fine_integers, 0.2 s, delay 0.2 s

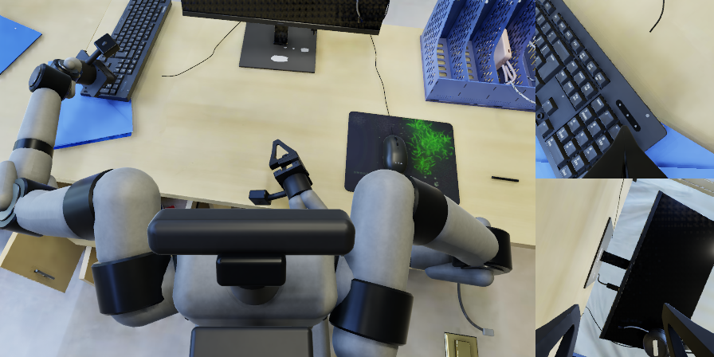R 356 -54 92, 95 29 -12, 1 35 94, 65. L 589 390 87, 54 -31 -78, -72 -66 -23, 0. Camera -113 -9 859, 46 -1 -89, -1 -100 1
35640,-5421,9183,8237,16339,11163,6501,58933,39009,8662,26252,-12742,10157,0

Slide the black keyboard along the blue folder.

36661,-4578,9102,8394,16342,11348,6600,61265,42537,7368,27266,-6615,11559,0
